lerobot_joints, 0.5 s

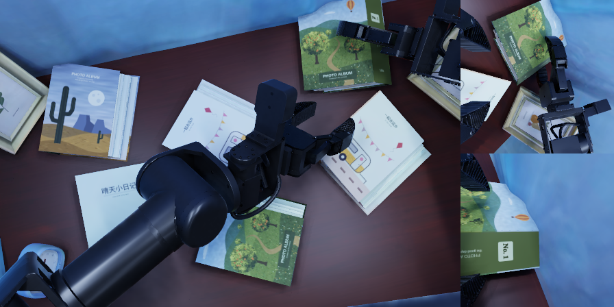R joints -16 -33 17 -64 -70 38 4, 509 -293 36, 58 37 -73, -16 -82 -55, 95. L joints -23 22 -67 -95 57 24 13, 336 -173 127, 35 -75 -56, -67 -62 42, 66. Camera 166 45 950, 18 -4 -98, -24 -97 0
{"right_j1.pos": -16.0, "right_j2.pos": -33.2, "right_j3.pos": 17.5, "right_j4.pos": -63.5, "right_j5.pos": -70.0, "right_j6.pos": 37.7, "right_j7.pos": 3.9, "right_grip.pos": 90, "left_j1.pos": -22.8, "left_j2.pos": 21.5, "left_j3.pos": -66.9, "left_j4.pos": -95.1, "left_j5.pos": 57.0, "left_j6.pos": 24.3, "left_j7.pos": 12.7, "left_grip.pos": 63}

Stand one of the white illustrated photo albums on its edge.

{"right_j1.pos": -15.4, "right_j2.pos": -34.0, "right_j3.pos": 18.9, "right_j4.pos": -68.9, "right_j5.pos": -66.6, "right_j6.pos": 37.9, "right_j7.pos": -7.7, "right_grip.pos": 90, "left_j1.pos": -28.6, "left_j2.pos": 19.4, "left_j3.pos": -68.0, "left_j4.pos": -87.3, "left_j5.pos": 60.1, "left_j6.pos": 29.4, "left_j7.pos": -0.4, "left_grip.pos": 57}
